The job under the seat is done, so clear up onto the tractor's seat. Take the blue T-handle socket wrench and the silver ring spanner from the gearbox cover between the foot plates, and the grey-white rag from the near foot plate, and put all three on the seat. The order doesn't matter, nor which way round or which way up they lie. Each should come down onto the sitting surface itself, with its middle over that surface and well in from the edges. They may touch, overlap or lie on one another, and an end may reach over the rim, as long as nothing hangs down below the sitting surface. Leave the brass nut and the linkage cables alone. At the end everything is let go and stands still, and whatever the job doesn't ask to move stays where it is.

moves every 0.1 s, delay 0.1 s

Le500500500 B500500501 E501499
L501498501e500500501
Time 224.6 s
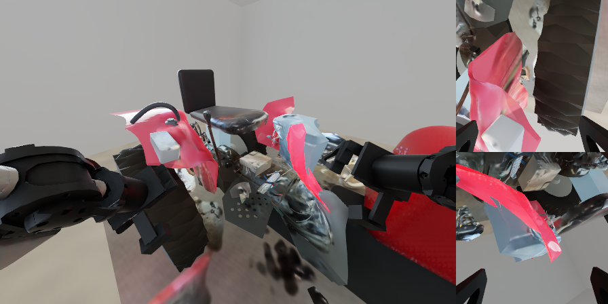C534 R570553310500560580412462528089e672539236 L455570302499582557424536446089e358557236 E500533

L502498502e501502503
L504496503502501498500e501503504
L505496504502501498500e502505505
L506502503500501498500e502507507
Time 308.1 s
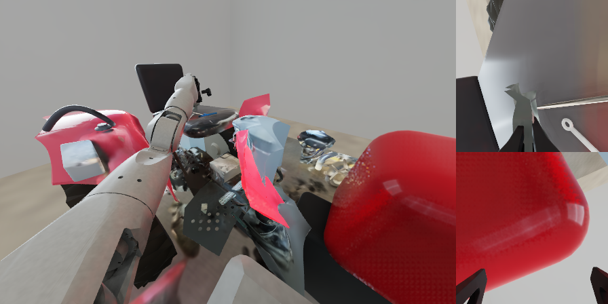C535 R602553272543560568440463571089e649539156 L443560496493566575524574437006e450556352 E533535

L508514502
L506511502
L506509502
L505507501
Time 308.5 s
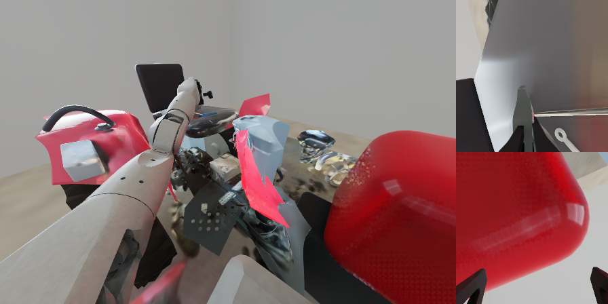C535 R602553272543560568440463571089e649539156 L445565497493566575524574437006e451558351 E533535

L503507501
L501509501
L502508501
L503507501
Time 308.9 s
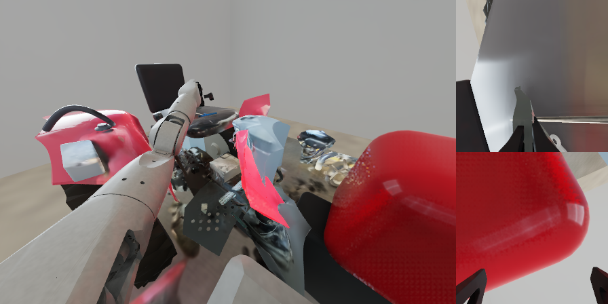C535 R602553272543560568440463571089e649539156 L446568497493566575524574437006e452559351 E533535

L503503501
L502500501
hold
hold
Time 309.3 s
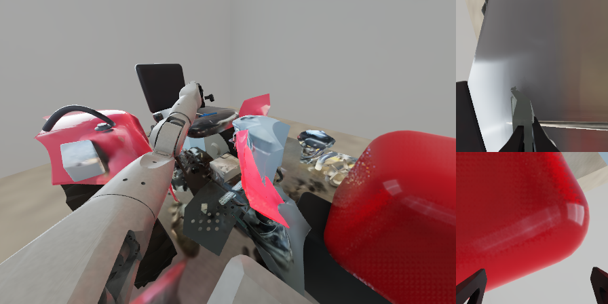C535 R602553272543560568440463571089e649539156 L446570497493566575524574437006e452560351 E533535

hold
L500499501501500500534
L500500500501500500534
L500500500500500500526
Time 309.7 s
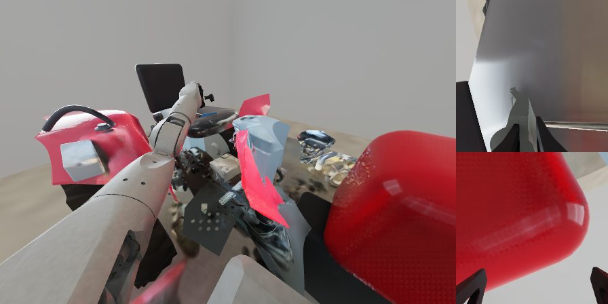C535 R602553272543560568440463571089e649539156 L447569497493565575524574438023e452560351 E533535

L499500500500500500507
hold
hold
hold
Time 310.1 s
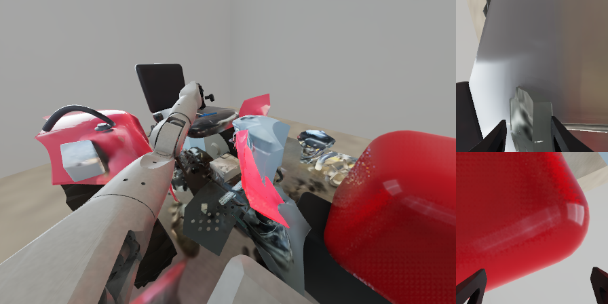C535 R602553272543560568440463571089e649539156 L447569497493565575525574438038e452561351 E533535

L500497500
L500495500
L501491500
L501486499
